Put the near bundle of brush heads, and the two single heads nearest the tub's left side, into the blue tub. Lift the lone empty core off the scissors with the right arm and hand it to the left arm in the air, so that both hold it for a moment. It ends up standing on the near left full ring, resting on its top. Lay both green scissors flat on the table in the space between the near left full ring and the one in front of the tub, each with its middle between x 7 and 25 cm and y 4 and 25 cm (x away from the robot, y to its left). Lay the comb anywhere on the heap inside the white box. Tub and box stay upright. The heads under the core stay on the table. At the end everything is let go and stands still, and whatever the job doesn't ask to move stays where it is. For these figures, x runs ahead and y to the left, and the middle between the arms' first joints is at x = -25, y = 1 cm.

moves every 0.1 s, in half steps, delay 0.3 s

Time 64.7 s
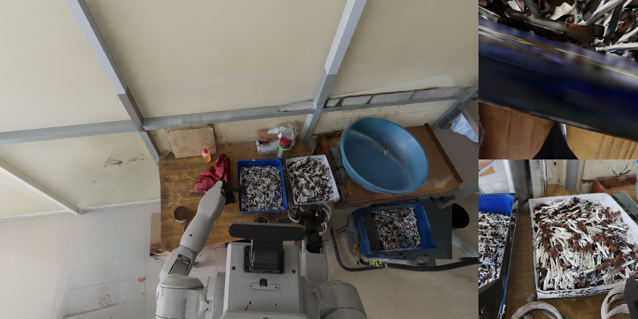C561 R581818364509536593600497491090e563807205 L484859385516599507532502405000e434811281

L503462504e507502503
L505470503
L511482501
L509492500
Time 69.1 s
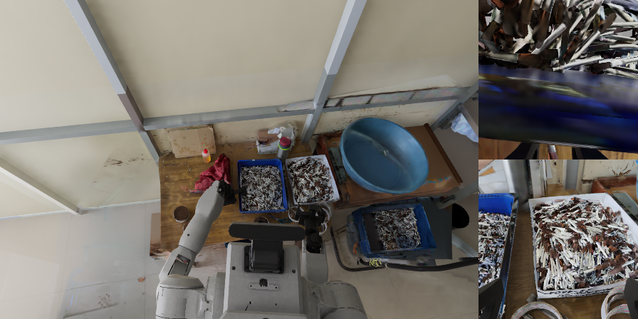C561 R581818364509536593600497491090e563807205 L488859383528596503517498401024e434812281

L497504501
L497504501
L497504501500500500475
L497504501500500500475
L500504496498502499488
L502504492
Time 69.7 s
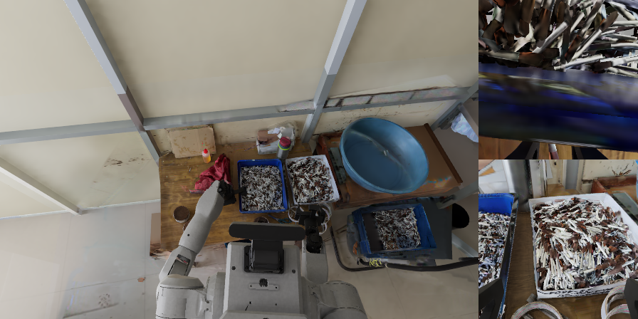C561 R581818364509536593600497491090e563807205 L488859384528596504517499401018e434812281

L502504492
L502504492
L499494493
L496484494
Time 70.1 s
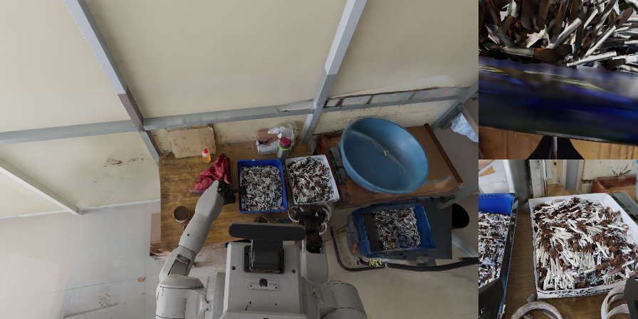C561 R581818364509536593600497491090e563807205 L488859385527596506518501402003e434812281

L494470499
L488460507e464488514
L485458513e461486517
L481464516
L487474518
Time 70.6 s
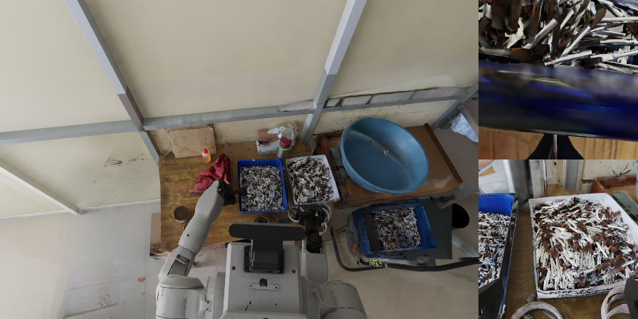C561 R581818364509536593600497491090e563807205 L488857382528596501516497401003e433811281

L497482512
L499488511
L500490509
L499490511
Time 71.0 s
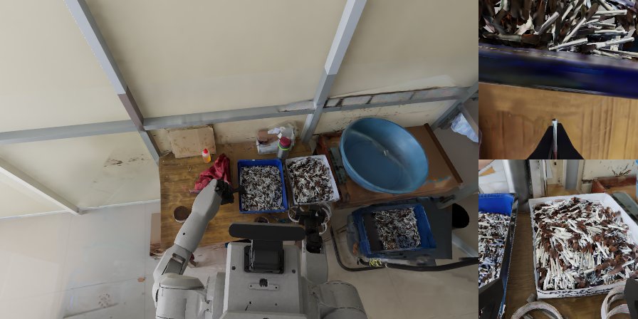C561 R581818364509536593600497491090e563807205 L486853382528596502516497401003e428810282

L499490511
L500490509
L499492506
L498496504
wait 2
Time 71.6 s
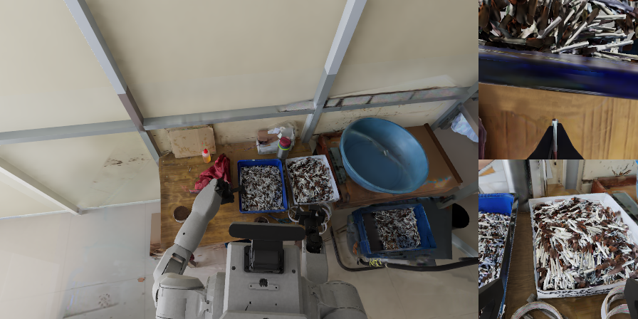C561 R581818364509536593600497491090e563807205 L486852383528596502516498401003e428810282

hold
L504480502
L505462503
L514422507501508503497
L523396509500514504497e460466565
L538404518502516505497e469462578
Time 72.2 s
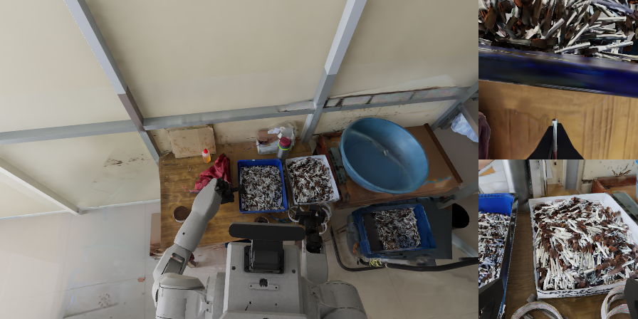C561 R581818364509536593600497491090e563807205 L486850383528596503517498401003e427809284

L542424529505514504497
L558474532503510504497
L582510524498512504497e539486557
L593556514496516503497e551494547
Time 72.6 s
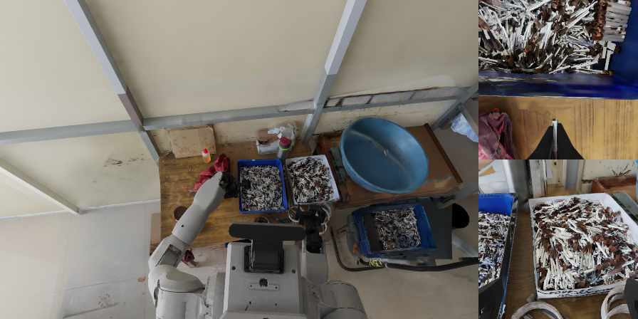C561 R581818364509536593600497491090e563807205 L492834385525597501508499400003e423804293

L580574518500518504497
L548562525503510504497
L537550511
L522524504498502499517
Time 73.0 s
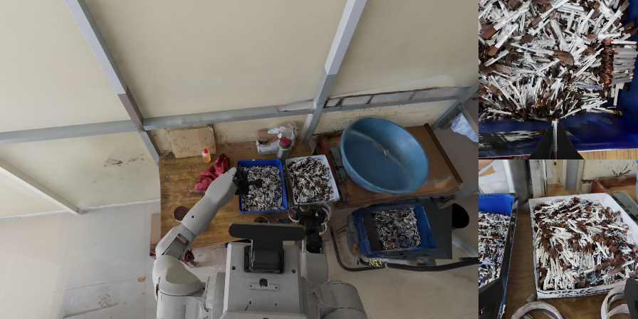C561 R581818364509536593600497491090e563807205 L506839388522597499498499400003e430802303

L513508502499502497517e501496507
L504500500500502500514e495496506
hold
hold
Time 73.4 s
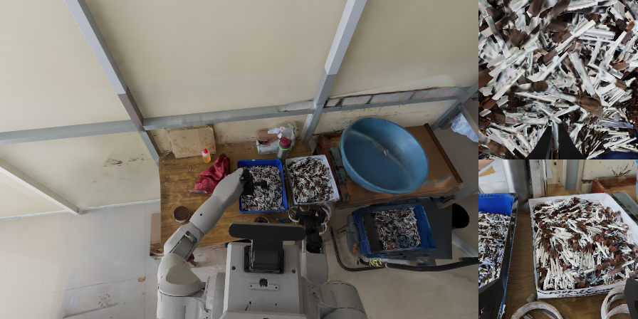C561 R581818364509536593600497491090e563807205 L512847390521598498495499400011e436803305

hold
hold
hold
hold
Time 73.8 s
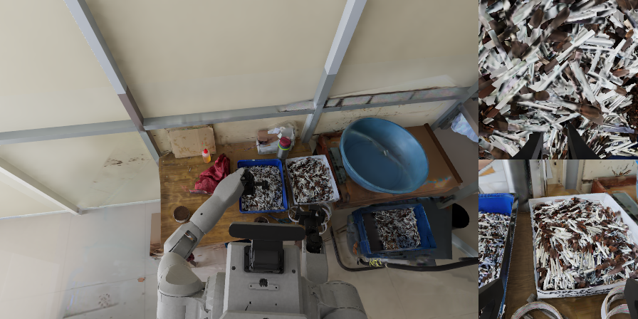C561 R581818364509536593600497491090e563807205 L513847391521598499494500400018e436803305

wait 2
R488496492498496499500 L499482497
R476494484496492498500 L499464497
R468496483492476494460 L486428493500498487500
R472504480486462487460 L477402487501500474500
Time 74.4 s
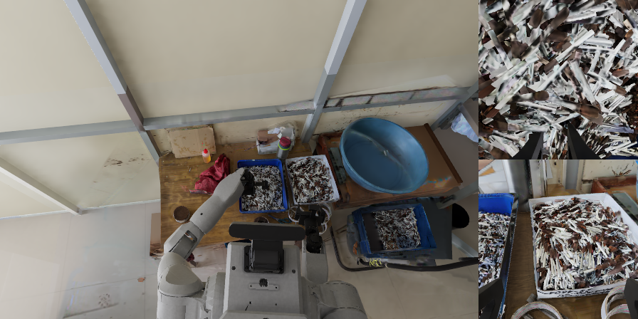C561 R581818364509535593600497491090e564807205 L513847390521598498494499400018e436803305

R489512486485458484460 L462392477499500460500e423492470
R500512491489468486476 L470448479499500475500e436490481
R498518495488468488491 L465452476500500473500
R495518496489472490500 L479470488500498482500
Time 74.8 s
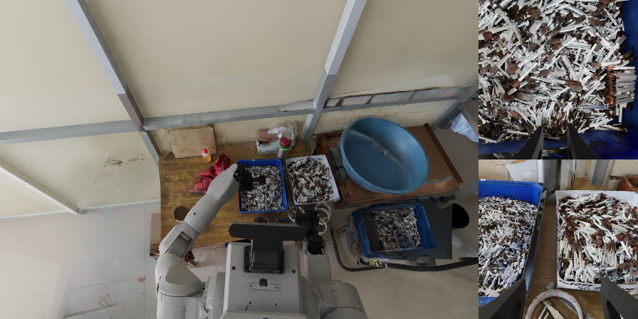C561 R574818361493541591599494510047e573805203 L511830389535594498495500400018e431802304

R496518498489468490500 L479470474499500479513
R500512500492470489500 L487494485502502492513e461490488
R501518498485456486500 L478490476500500487508e449488476
R499526497480444482500 L448496469501500480500
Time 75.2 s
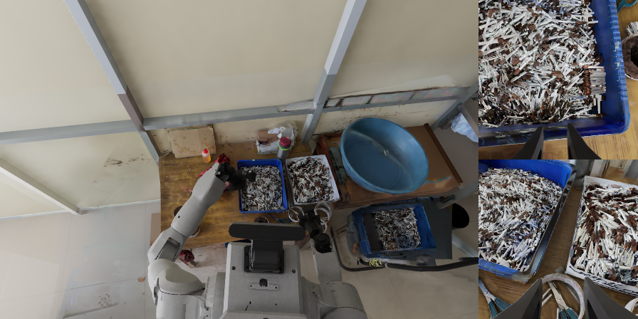C561 R573822359478549584594488532031e592803205 L505819386551586497495499400021e421801299

R496528498478438481500e661448586 L427498463501498470500
R504522500483446481500e640450583 L449518462498498481500
R505526498481444480500e636444592 L469528458495500491500e457496451
R507522499484452483500e610450581 L489514477e467488480
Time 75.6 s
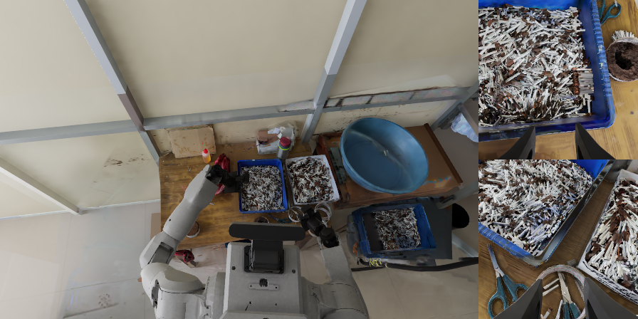C561 R571825358462557572583486555031e609798212 L499815382562579497495501400031e414800294

R506524501483448481500e605448595 L479500483502500496500
R511516505487462485500e576458576 L477500498
R512514508490462484500e564462579 L489506495
R512510508493470488500 L503508495
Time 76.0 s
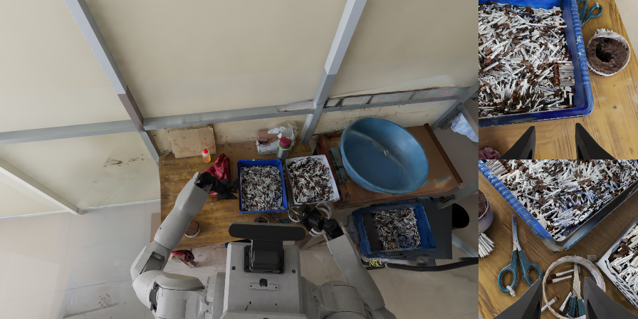C561 R570830357448568552562488578031e628792224 L493818376567574495494498400031e407800285

R504514506492468489500 L505504498e489492504
R509510509494472490500 L504504500e487492505
R503516504490468489500 L503504499
R508506511494472490500 L496498505
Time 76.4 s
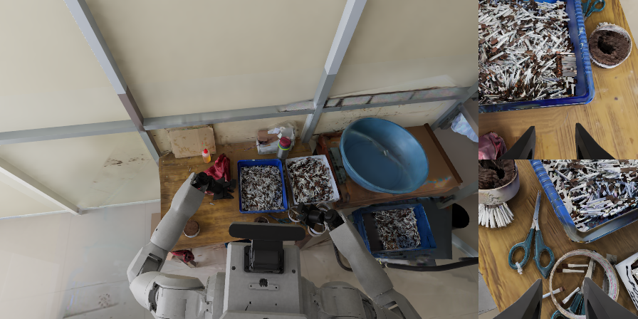C561 R570834356444576532539491592031e639785238 L490818376567574496496499400031e405799283

R505508513494470490500
R507508512494474490500
R504516511495482493500
R500522509497488496500
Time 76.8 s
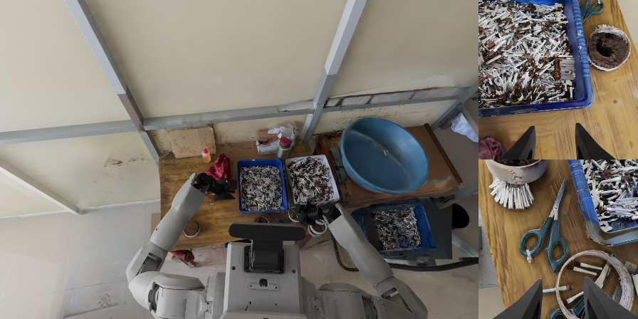C561 R569838355443581513518496598031e643783248 L491819375567574496495499400031e404799283

R500518504499494497500
R497508501
hold
hold
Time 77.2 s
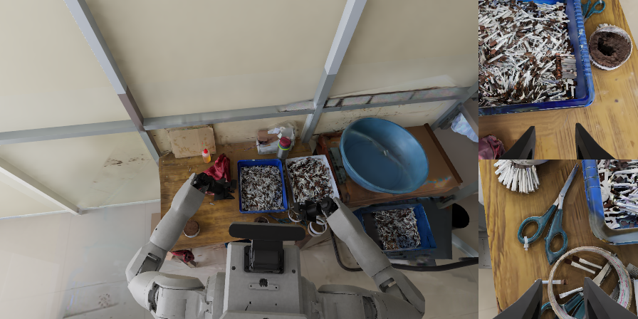C561 R571842357446584504506499600031e643782255 L490819375567574497496499400031e404799283

hold
R502512492
R505526485
R506536483
R505542485
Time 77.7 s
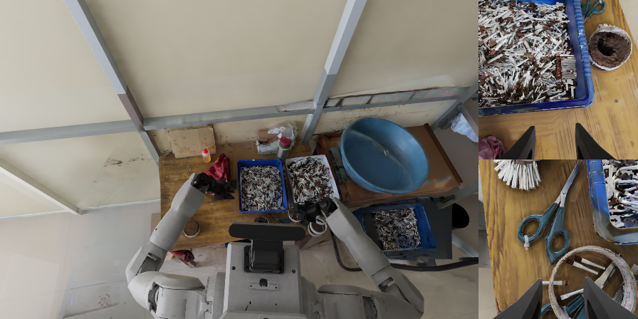C561 R570843356446584504506499600031e643783256 L490819375567574497496499400031e404799283

R502538492
R497532496
R498520499
R500508500
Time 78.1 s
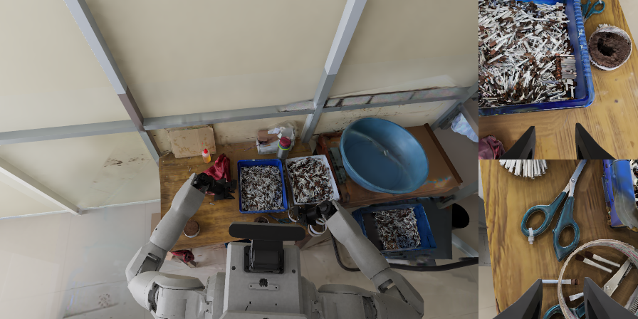C561 R571848354446584503505500600031e642783254 L491819375567574497496499400031e404799283

R500502500502500501469
R500500500502500501469
R501502498500500500483
hold
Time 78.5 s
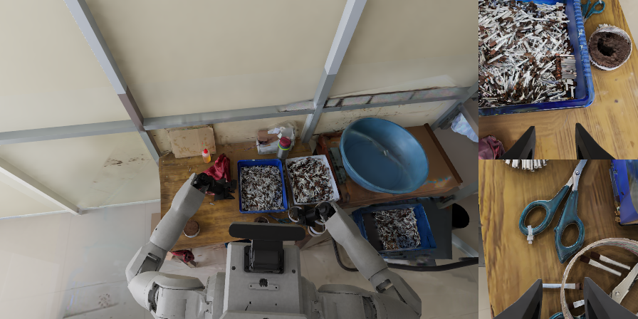C561 R571852354446584503505500600023e641785254 L491819375567574497496499400031e404799283

hold
hold
R504490500
R509482500
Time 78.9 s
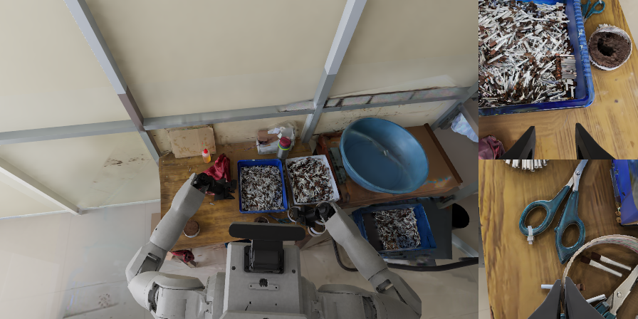C561 R571852353446584503505499600003e641784253 L491819375567574497496499400031e404799283

R520470501
R529462499
R523468498
R512476497
R500490496
R495496496
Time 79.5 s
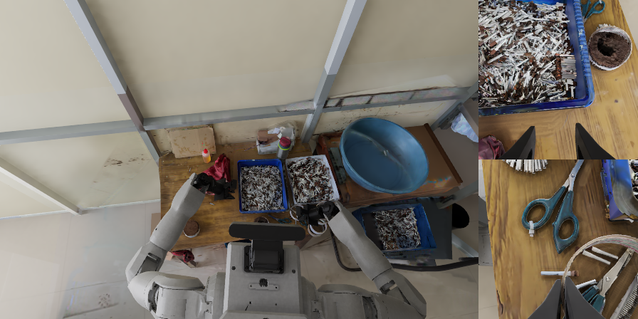C561 R574846354446584504505498600003e643782253 L491819375567574497496499400031e404799283

hold
hold
hold
R499482497
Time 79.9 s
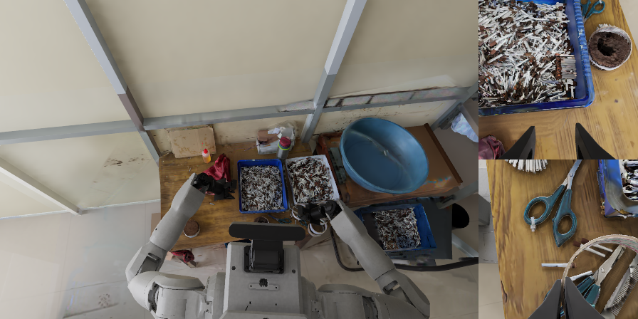C561 R575844354446584504505498600003e645780253 L490819375567574497496499400031e404799283

R499464497
R497428501
R500404504
R480410504
R460428505
R422460505
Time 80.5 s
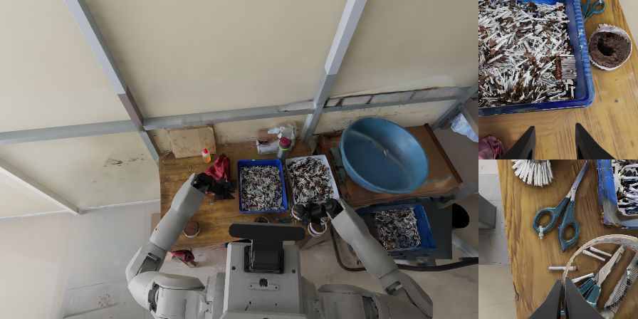C561 R574835353446584503505500600003e647778253 L490819375567574497496499400031e404799283

R391478505
R367490509
R359488512
R359486517
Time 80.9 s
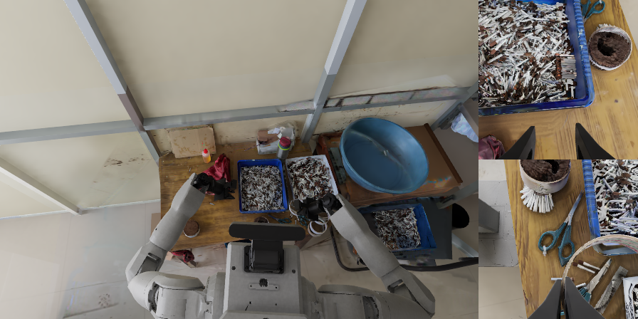C561 R565824353447585503506500600003e647778257 L490819375567574497496499400031e404799283

R359486517
R359492517
R359498517
R368504517
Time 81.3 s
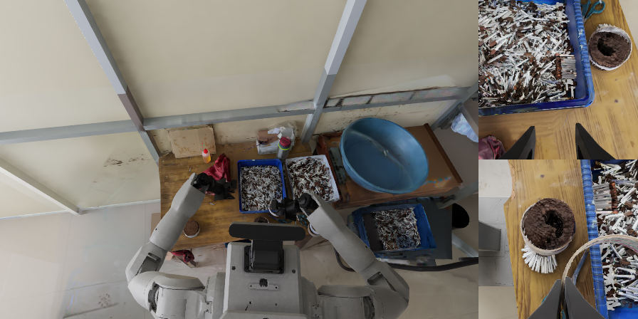C561 R540825353447585502506501600003e634790266 L490819375567574497496499400031e404799283

R375506516e397548539
R407502513e415538524
R429502510
R462502502
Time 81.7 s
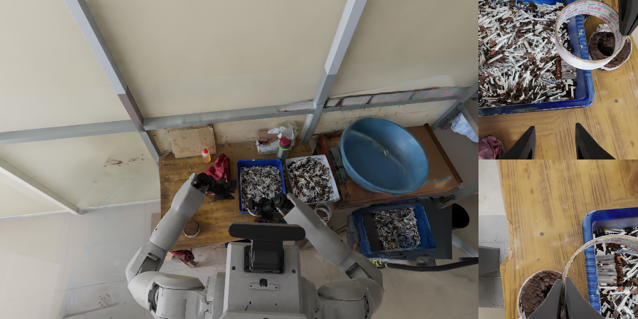C561 R514826355447585502505500600003e617799276 L490819375567574497496499400031e404799283

R491500505
R505496509
R505498507
R504500506
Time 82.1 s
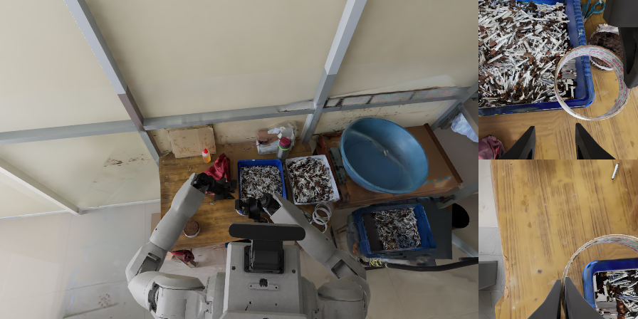C561 R501827355445584502504500600003e606804279 L490819375567574497496499400031e404799283

R504500506
R503500504
hold
hold
hold
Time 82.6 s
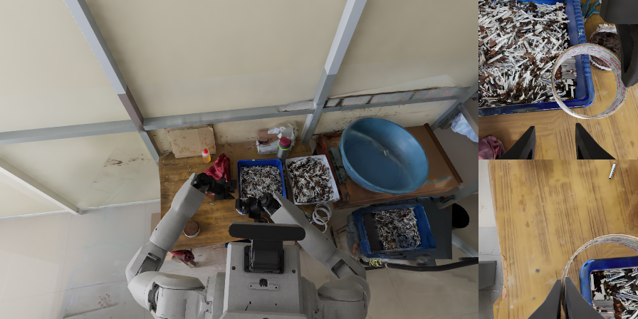C561 R502827356445584503505500600003e606804279 L490819375567574497496499400031e404799283

hold
L520506501
L539512501
L557520501
L572522501
L559524502
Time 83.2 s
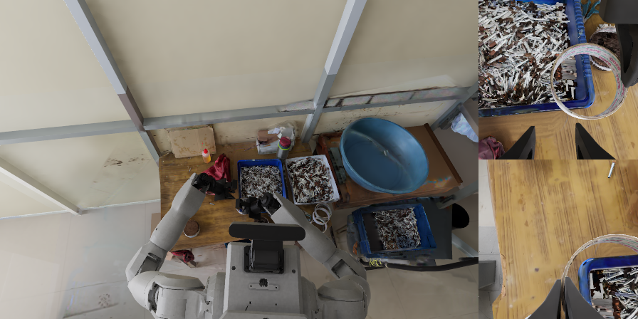C561 R502827356446584503505500600003e606804279 L492819375567574497495500400031e404799284

L542524500
L524526500
L517528501
L508520502
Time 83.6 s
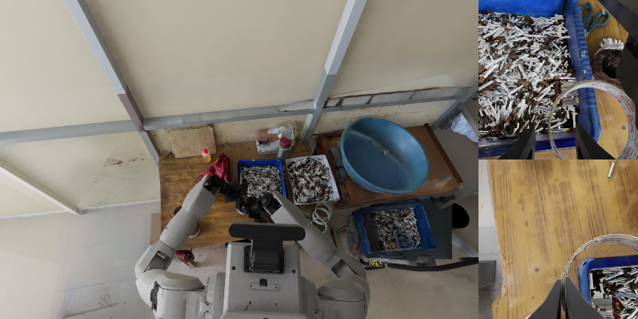C561 R502827356446584503505500600003e606804279 L504824375567574496495500400031e411802286

L504508502
L503502499500500500469
L504502497500502500469
L503502499500500500482
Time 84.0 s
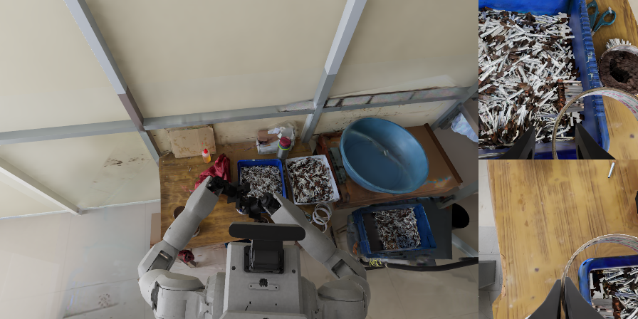C561 R502827356446584503505500600003e606804279 L506827376567574497496500400031e414803286

L503502499500500500495
L504502497500500500495
L503500499500500500495
hold
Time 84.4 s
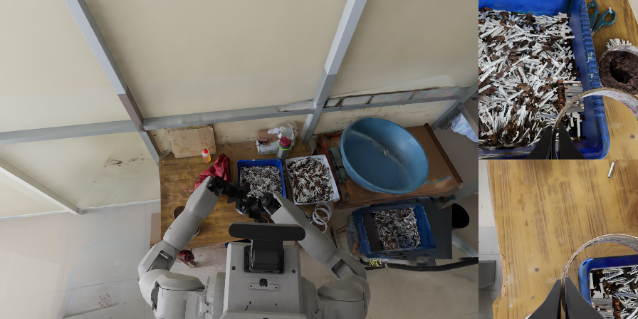C561 R502827356446584503505500600003e606804279 L506828376567574497496500400005e414803286

hold
hold
hold
R498500499500500500526
R498500499500500500526
R500500500500500500520
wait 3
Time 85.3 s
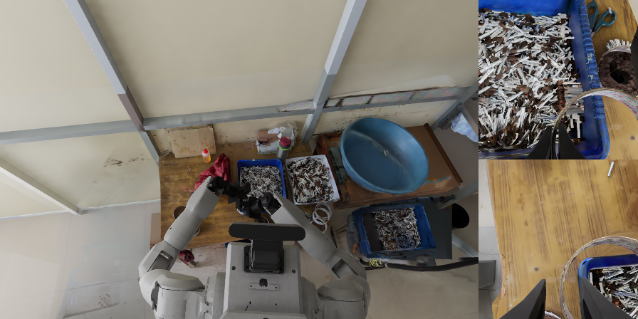C561 R502827356446584503505500600027e607804279 L507828375567574497495500400005e414803286

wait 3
R512486497
R524472496
R553464492500502500510
R573466491500502500510e545486471
R603490483497516492506e554486442 L482500500
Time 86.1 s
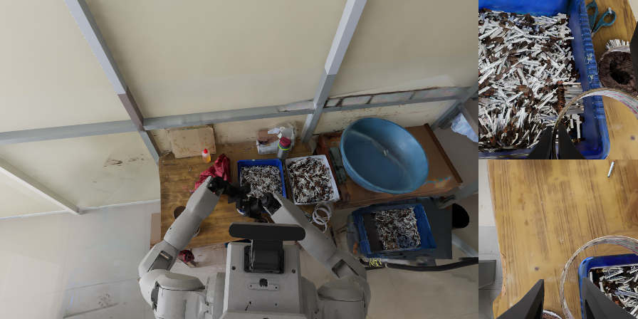C561 R503826356446584503505499600028e608804279 L507828375567574497495500400005e414804286

R618516472493530483500 L464500501
R625540458485542480500 L427502494
R632542461488548479500 L396504490
R634546462488558479500e369574324 L374510471
